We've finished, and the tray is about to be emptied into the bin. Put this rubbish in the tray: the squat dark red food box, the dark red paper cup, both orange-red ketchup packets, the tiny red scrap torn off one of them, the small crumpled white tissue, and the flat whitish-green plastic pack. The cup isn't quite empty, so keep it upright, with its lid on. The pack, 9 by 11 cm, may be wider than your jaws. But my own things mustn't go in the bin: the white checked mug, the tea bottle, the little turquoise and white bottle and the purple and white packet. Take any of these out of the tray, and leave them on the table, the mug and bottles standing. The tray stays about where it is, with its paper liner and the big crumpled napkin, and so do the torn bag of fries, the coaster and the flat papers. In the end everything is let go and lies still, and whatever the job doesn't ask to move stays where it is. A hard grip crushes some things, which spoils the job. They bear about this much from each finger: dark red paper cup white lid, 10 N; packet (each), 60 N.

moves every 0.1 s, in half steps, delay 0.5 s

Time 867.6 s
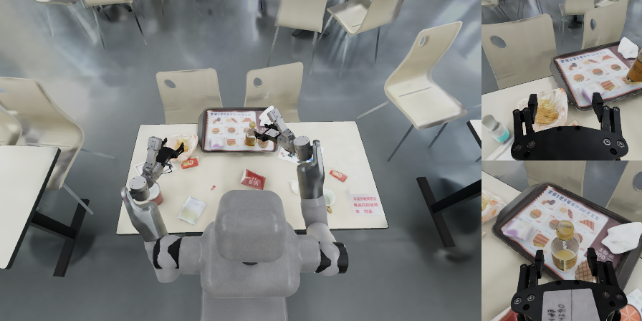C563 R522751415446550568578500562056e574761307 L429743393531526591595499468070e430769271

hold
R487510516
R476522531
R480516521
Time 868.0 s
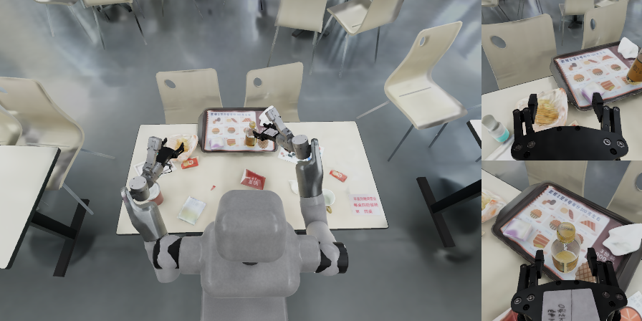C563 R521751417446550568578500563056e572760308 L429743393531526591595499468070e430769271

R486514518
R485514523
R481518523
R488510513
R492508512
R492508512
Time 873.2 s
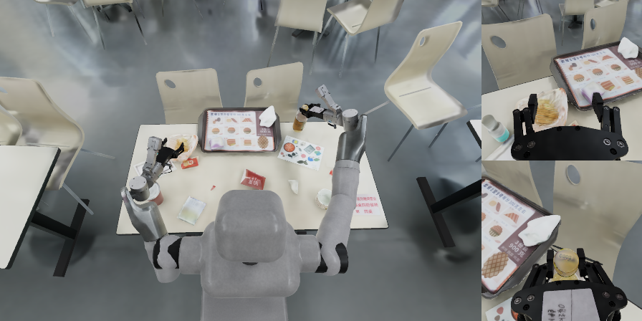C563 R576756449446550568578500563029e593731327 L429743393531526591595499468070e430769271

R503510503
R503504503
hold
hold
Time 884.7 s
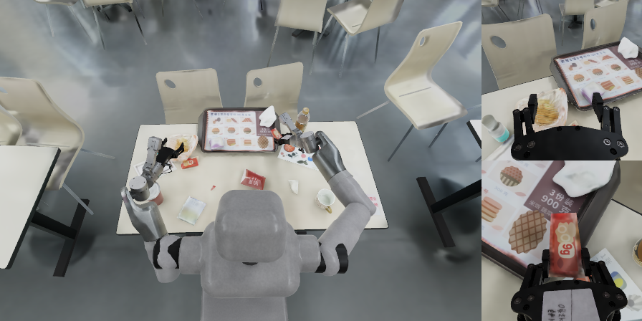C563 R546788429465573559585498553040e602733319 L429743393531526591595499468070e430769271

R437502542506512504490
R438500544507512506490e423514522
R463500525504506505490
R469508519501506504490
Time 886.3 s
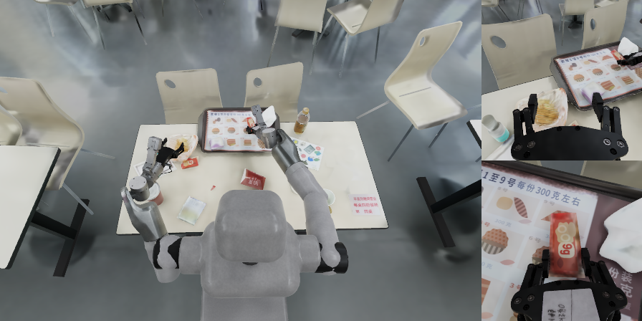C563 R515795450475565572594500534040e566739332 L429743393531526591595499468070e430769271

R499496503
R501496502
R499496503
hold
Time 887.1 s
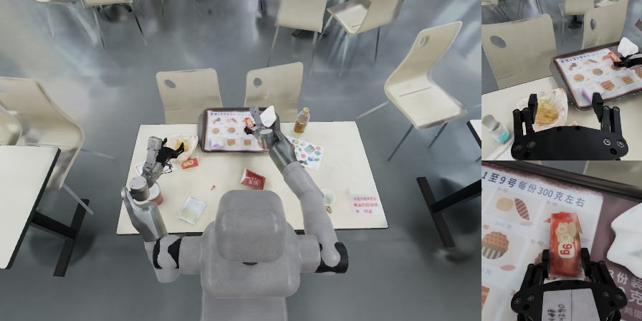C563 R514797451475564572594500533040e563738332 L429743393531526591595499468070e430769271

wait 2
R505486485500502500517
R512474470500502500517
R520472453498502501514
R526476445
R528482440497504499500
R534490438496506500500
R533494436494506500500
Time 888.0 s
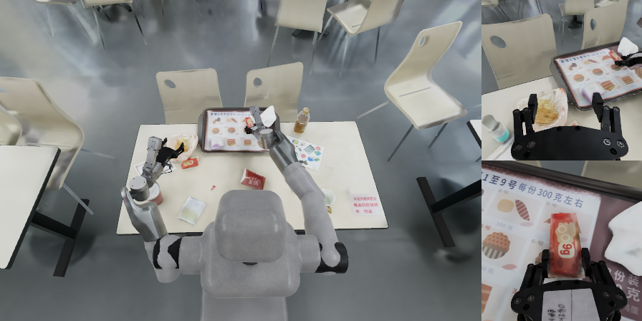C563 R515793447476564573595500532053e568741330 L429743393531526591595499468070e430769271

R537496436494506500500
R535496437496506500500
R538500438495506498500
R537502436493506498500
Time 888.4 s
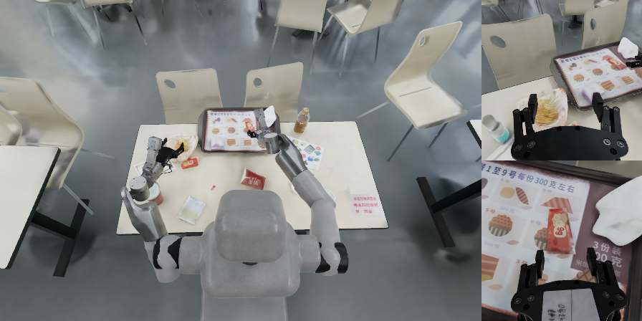C563 R521789436479567572596500528055e578747322 L429743393531526591595499468070e430769271

R537502436493506498500
R538504438493506498500
R540506437493506498500
R541510439495508498500
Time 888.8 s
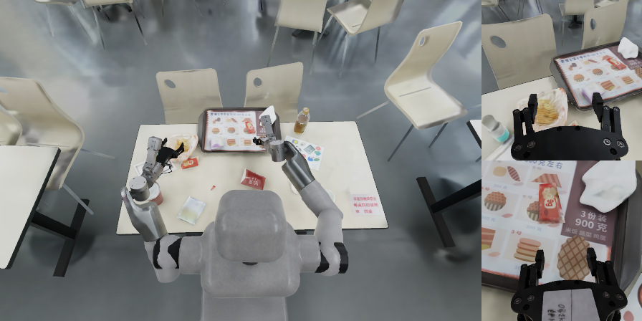C563 R528788425482569570597501525055e584752314 L429743393531526591595499468070e430769271

R541512439495508498500
R539512435493506498500e540498454
R540510437493506498500e548490458
R542508438494504496500
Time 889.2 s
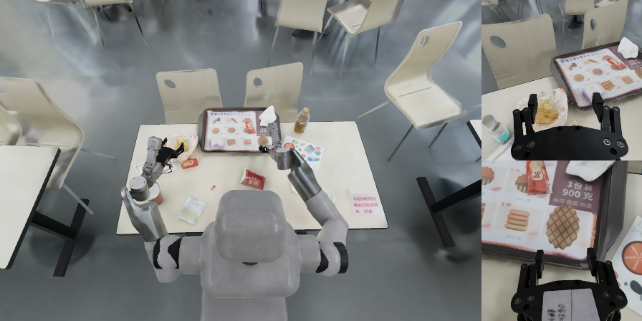C563 R536788411486573567598501519055e590756304 L429743393531526591595499468070e430769271

R537506436495504498500
R537502434495506498500
R534502433495506498500
R534500433495506498500e545474457
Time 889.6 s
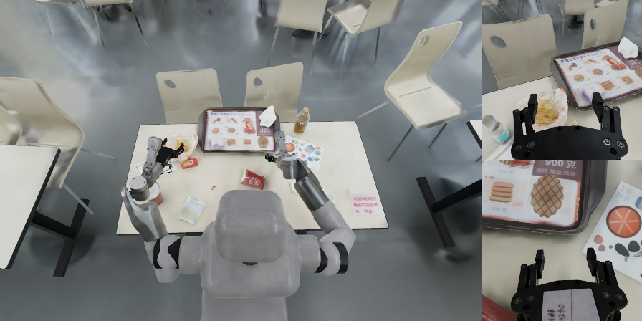C563 R544790399490576565599501514055e596757295 L429743393531526591595499468070e430769271

R534500433495506498500e550466457
R537498434495504498500
R532498434495504498500
R523498459
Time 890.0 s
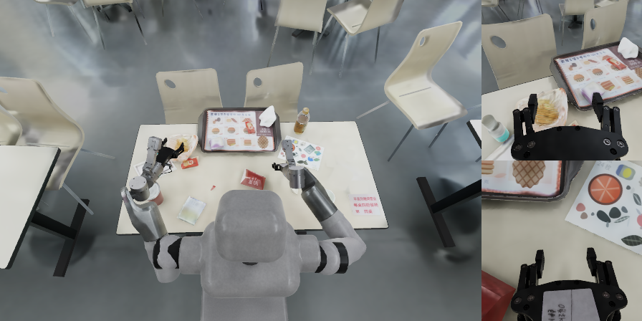C563 R550790388493578563599501511055e603755286 L429743393531526591595499468070e430769271

R516502464497504499500
R518502463
R519502460496502500500
R514502471
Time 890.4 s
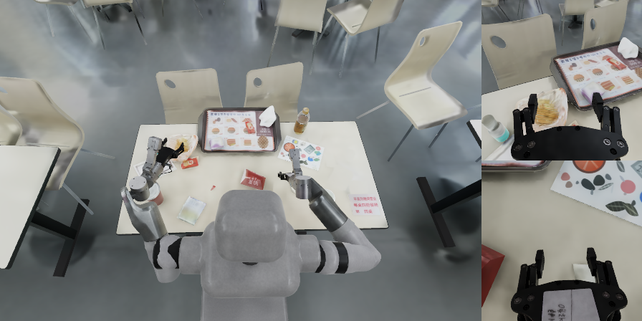C563 R557789375496580560600500507055e610750278 L429743393531526591595499468070e430769271

R514506480497502499500
R510512481
R509512484
R507510484497502499500
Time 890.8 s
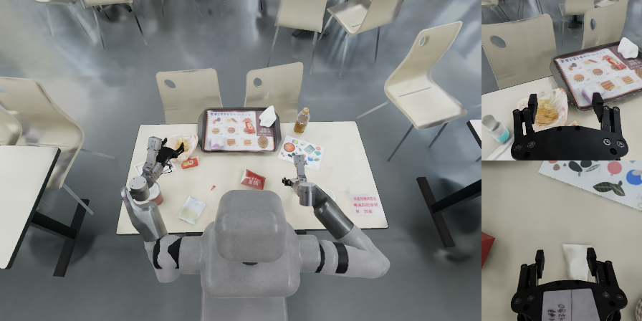C563 R560789369497581559600501504055e614746272 L429743393531526591595499468070e430769271

R508508486
R506508487
R508510486
R506508489
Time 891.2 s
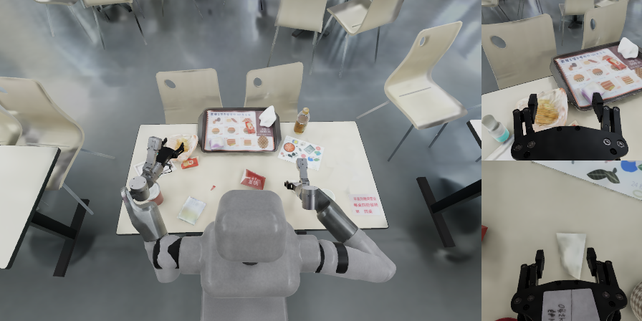C563 R562790366497581558600501503055e616744269 L429743393531526591595499468070e430769271

R503504492
hold
hold
hold
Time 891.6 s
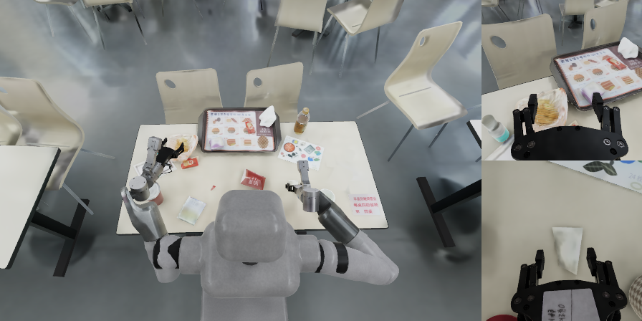C563 R564792363498582558600501502055e617742267 L429743393531526591595499468070e430769271

R500516506493502498500
R501530514489502498500
R501528519492502501500
R503516512
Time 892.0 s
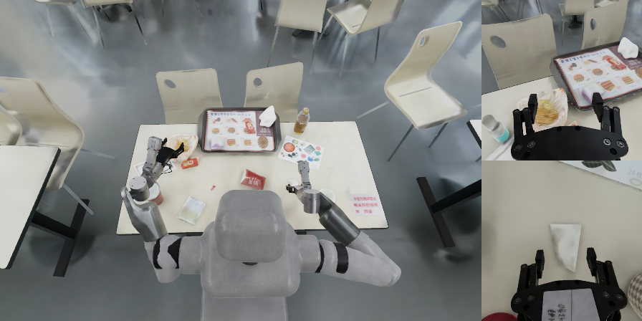C563 R564792363498582558600500502055e617742267 L429743393531526591595499468070e430769271

R498514507496500500500
R498516507494500500500
R500514511494500500500
R502512510
R501512508496500500500
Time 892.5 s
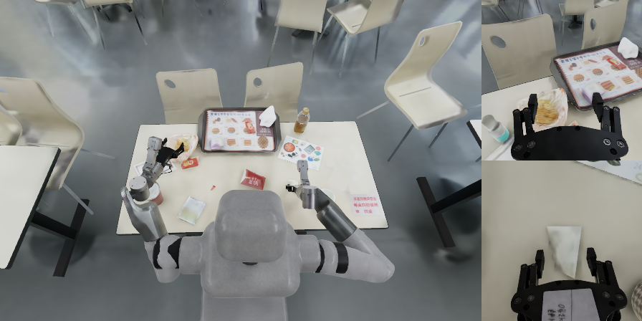C563 R565797365499585553600500501055e615745270 L429743393531526591595499468070e430769271

R499508503
R500508506e505494513
R500510506497500499500e507492517
R503508503
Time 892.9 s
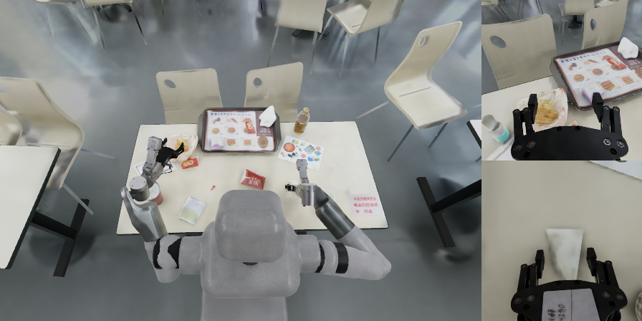C563 R565800367499587550600500501055e614747272 L429743393531526591595499468070e430769271

R503504501
R502504499
R502504499
R501504497
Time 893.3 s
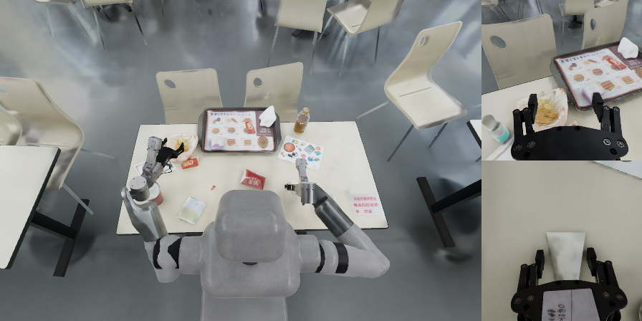C563 R564801368499588548600500501055e614747274 L429743393531526591595499468070e430769271

R501504497
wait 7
R501502497498500501460
R501502497498500501460
R499504498498500501460
R497504497498500501463
R497504497500500500463
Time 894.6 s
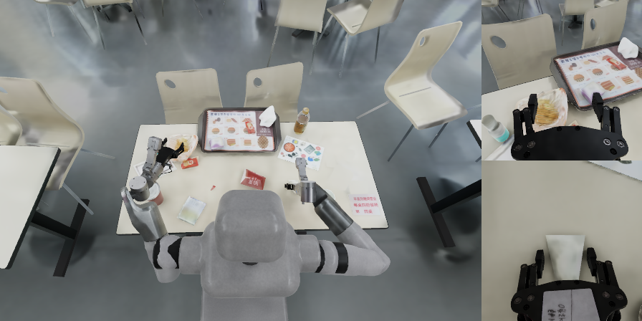C563 R564801368499588548600500501055e614747275 L429743393531526591595499468070e430769271

R497502497500500500463
R491476504
R485448512498498501490
R473440541505496502490
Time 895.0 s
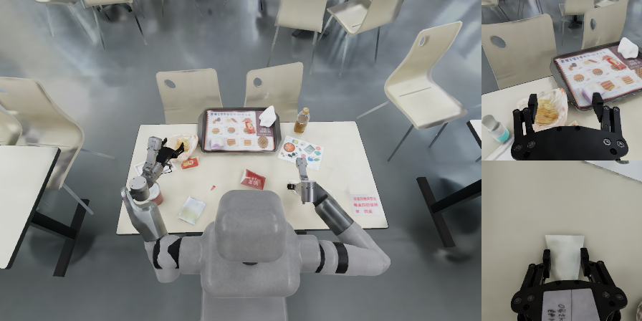C563 R565801368500588547600500501038e614747275 L429743393531526591595499468070e430769271

R465450559509496501490e491496566
R458474562504496500490e489494575
R460484567506494498490
R455490567506494500490
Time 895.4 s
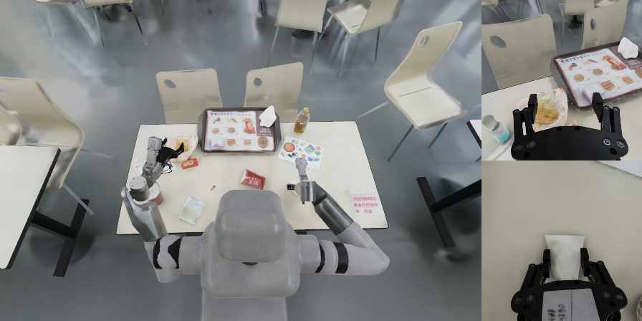C563 R564798368500589545600500501037e613747278 L429743393531526591595499468070e430769271

R454494563504496500490e473498564
R453494561503496501490e477488567
R456490564504494500490
R454488563504494500490
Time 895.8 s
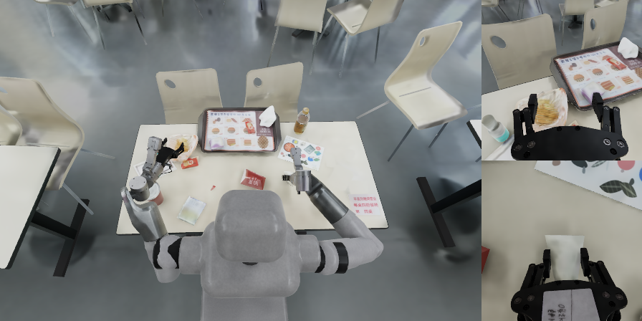C563 R556793379499588548600499504037e610747290 L429743393531526591595499468070e430769271

R453486561
R450482560503496501490e468478562
R453480561e473470562
R458476562504496500490
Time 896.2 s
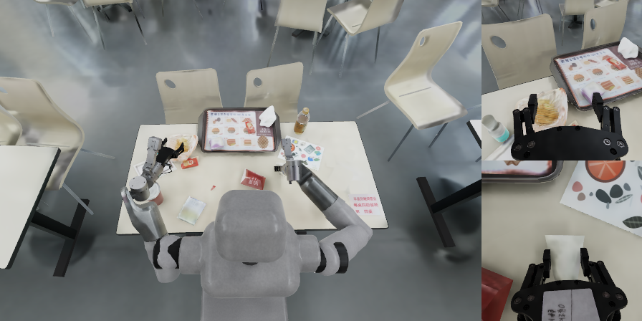C563 R547793391497587549600499508037e603748302 L429743393531526591595499468070e430769271

R452476559
R452480558503496501490
R450484558e455468554
R450488558e454464552
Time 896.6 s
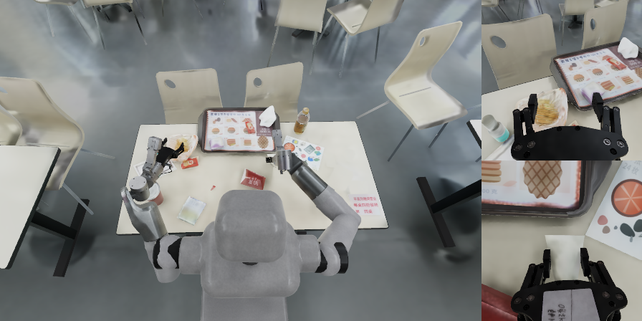C563 R539791403496587550599499510037e595746313 L429743393531526591595499468070e430769271

R450490560502498499490
R446496555503496501490
R448502553
R469500531
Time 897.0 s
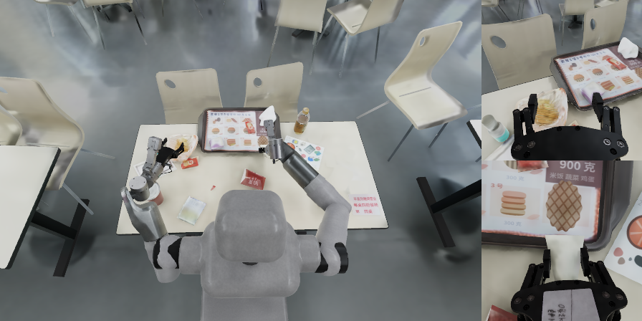C563 R528789415493586550599500513037e585741324 L429743393531526591595499468070e430769271

R473506525502500499490
R473514530
R467516526503498501490
R481506518
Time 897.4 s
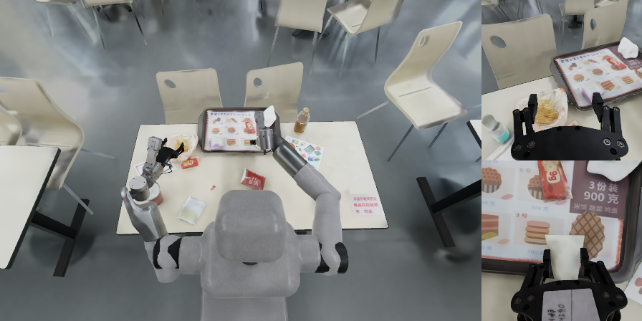C563 R518790425492586551599500514037e576737331 L429743393531526591595499468070e430769271

R491510510
R493512509
R491514506
R493510505
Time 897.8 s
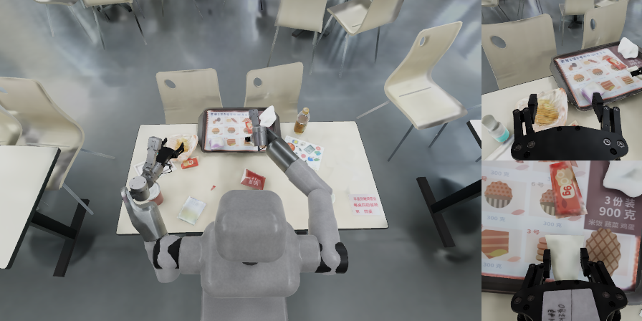C563 R513793430492585552599500515037e569735334 L429743393531526591595499468070e430769271

R493508505
R493508505
R491508506
R492508507
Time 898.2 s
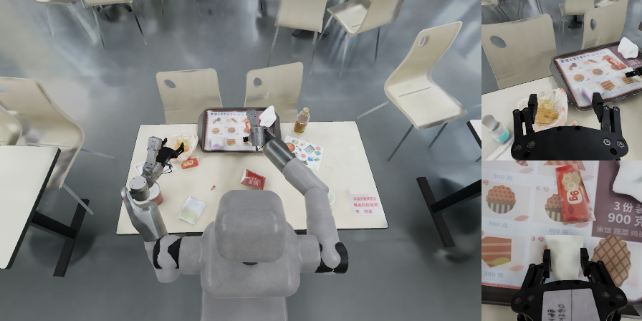C563 R513796431492585552599500515037e566734335 L429743393531526591595499468070e430769271

R493502505e498488505
R496498501e502490506
R501496502
R501496502
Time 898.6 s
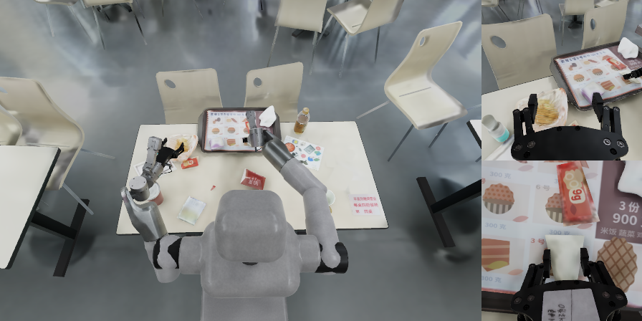C563 R512799432492585552599500515037e565734335 L429743393531526591595499468070e430769271

R499496503
R499496503
R499496503
R499496503
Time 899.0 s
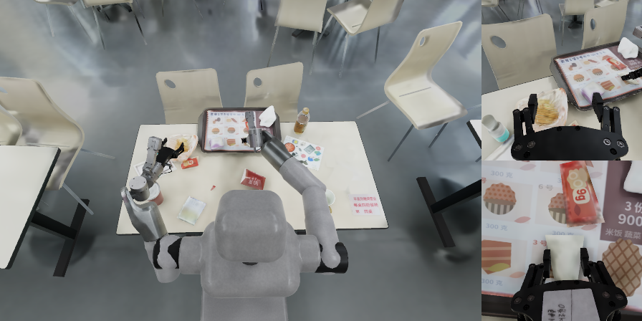C563 R511800432492585552599500515037e564733336 L429743393531526591595499468070e430769271

hold
hold
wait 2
R502482489500500500534
R504464477500500500534
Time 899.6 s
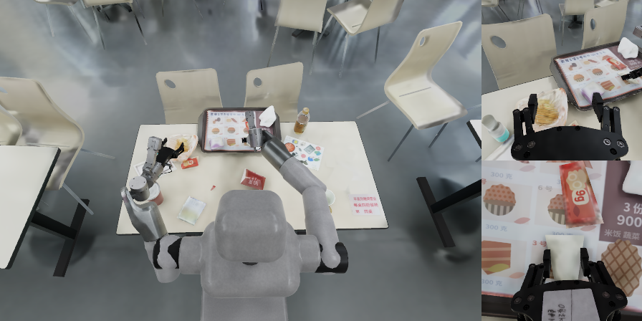C563 R511799432492585552599500515037e565733336 L429743393531526591595499468070e430769271

R503456463501492497529
R503458452503484492510
R503466443506476487500
R504472438507470484500
R502478435505468481500
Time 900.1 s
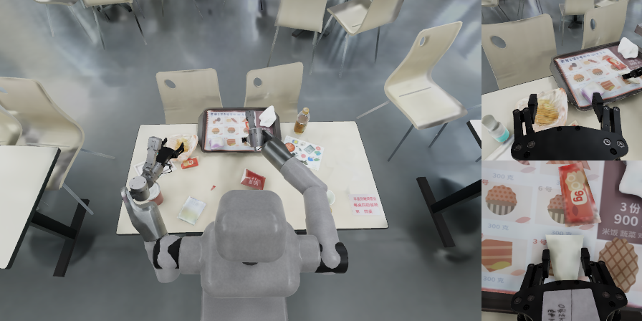C563 R512794429492585553599499516064e569733335 L429743393531526591595499468070e430769271

R502480435506466478500
R495480433506468478500
R493478432505474479500
R495482431504476483500e536466503
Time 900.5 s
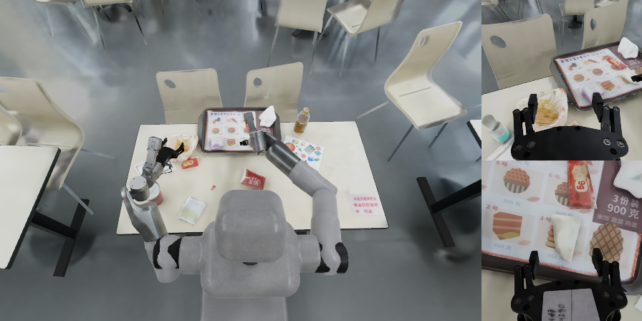C563 R512787418491583554594489533069e578734332 L429743393531526591595499468070e430769271

R501486431505476485500e542456503
R518488435506476483500
R516490431505476485500
R518494431504478488500
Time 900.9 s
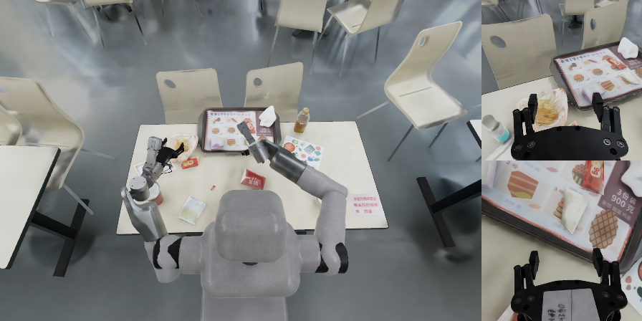C563 R512783407492583556584475549069e586732330 L429743393531526591595499468070e430769271

R518494431504478488500e541460490
R520496430504478488500e542452492
R523492433506476487500
R521496432506478489500
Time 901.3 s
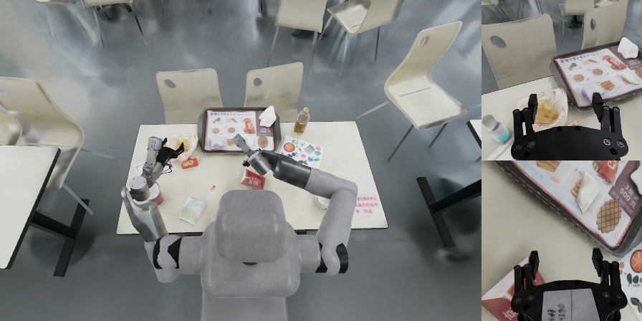C563 R513780393491582557571465561069e593726329 L429743393531526591595499468070e430769271

R521498432505478490500
R513500456502486493500e518460497
R511504461500490494500e514454503
R514498464505486491500
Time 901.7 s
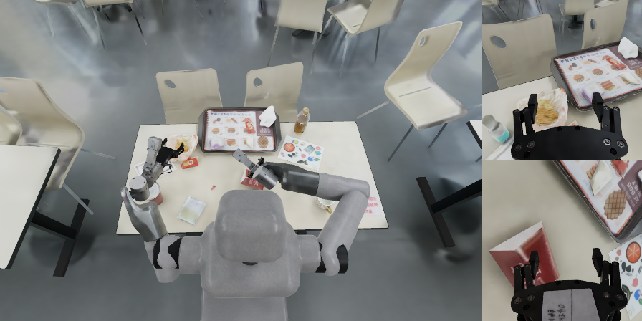C563 R518779377488580559556457571069e602720326 L429743393531526591595499468070e430769271

R513502463503486492500
R510504470500490496500e508470499
R505508481502492495500e502466506
R506510489504492494500
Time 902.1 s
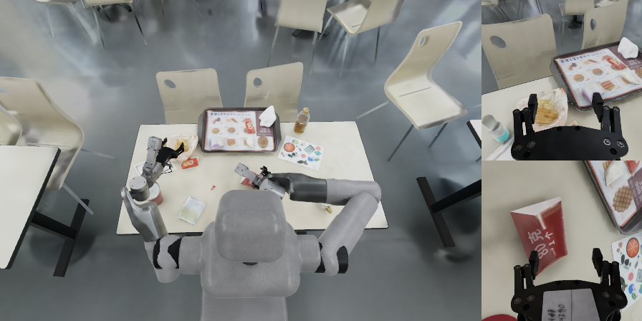C563 R520779369486580559547453575069e607716324 L429743393531526591595499468070e430769271

R504514488501492497500
R504514488499494498500
R506514489500496496500e494474511
R504514488500494496500e491470514
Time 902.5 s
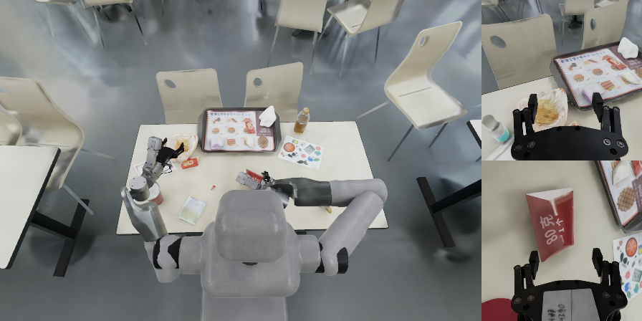C563 R522780363485579560538449577069e609711323 L429743393531526591595499468070e430769271

R503508492502494495500
R502506493
R499502496
hold
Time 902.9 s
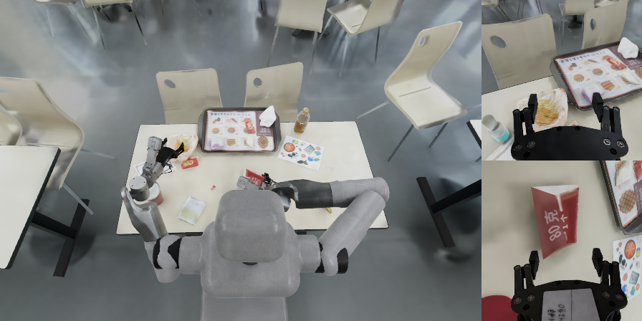C563 R523782361484579559535449578069e609709323 L429743393531526591595499468070e430769271

hold
hold
R497518510
R494534524
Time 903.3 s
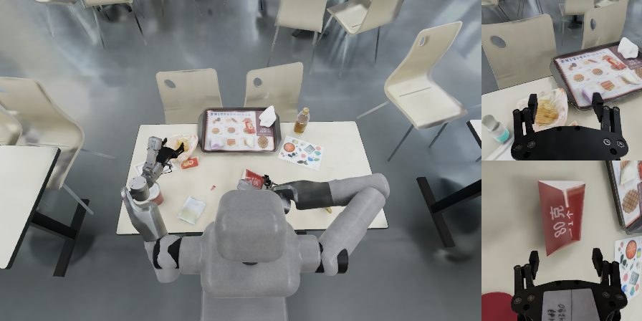C563 R523783360484579560532447578069e608707325 L429743393531526591595499468070e430769271

R496546529
R495544530
R498528516
R499524513
R496526517e485498512
R498528516e485500512
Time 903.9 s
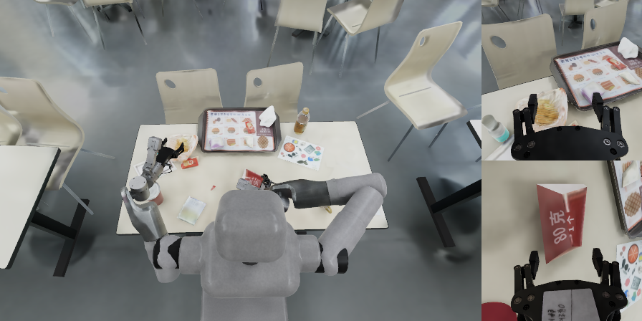C563 R522788365484578560532447578069e606708326 L429743393531526591595499468070e430769271

R499516513
R501512508485500506500
R504514505468500512500
R511508517469502514500
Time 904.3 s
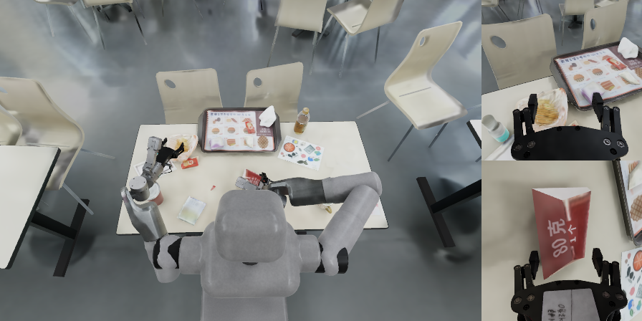C563 R521794369484579559532447579069e604709328 L429743393531526591595499468070e430769271

R510508515470504512500
R508508510480502508500
R507510506480502508500
R505514502472502511500
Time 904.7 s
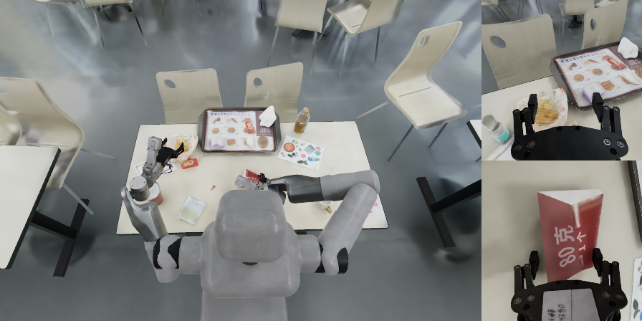C563 R520798369478585547534461586069e604706328 L429743393531526591595499468070e430769271

R507512502477502507500
R506510498490500502500
hold
hold
